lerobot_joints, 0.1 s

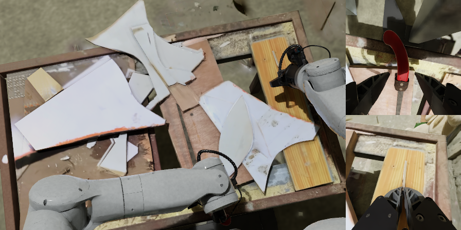R joints -63 -41 36 -59 61 28 5, 471 -389 28, 46 7 -88, 16 -99 0, 3. L joints 50 -83 11 -89 49 13 -77, 174 -91 42, 0 -1 -100, -18 98 -1, 59. Camera 98 13 1205, 26 -5 -97, -19 -98 0
{"right_j1.pos": -62.8, "right_j2.pos": -40.6, "right_j3.pos": 36.1, "right_j4.pos": -59.4, "right_j5.pos": 60.6, "right_j6.pos": 28.2, "right_j7.pos": 4.7, "right_grip.pos": 4, "left_j1.pos": 49.6, "left_j2.pos": -83.0, "left_j3.pos": 10.9, "left_j4.pos": -89.0, "left_j5.pos": 49.1, "left_j6.pos": 12.5, "left_j7.pos": -77.5, "left_grip.pos": 75}

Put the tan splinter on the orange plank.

{"right_j1.pos": -62.8, "right_j2.pos": -40.6, "right_j3.pos": 36.1, "right_j4.pos": -59.4, "right_j5.pos": 60.6, "right_j6.pos": 28.2, "right_j7.pos": 4.7, "right_grip.pos": 0, "left_j1.pos": 49.8, "left_j2.pos": -83.4, "left_j3.pos": 11.5, "left_j4.pos": -87.4, "left_j5.pos": 49.0, "left_j6.pos": 12.3, "left_j7.pos": -76.3, "left_grip.pos": 73}
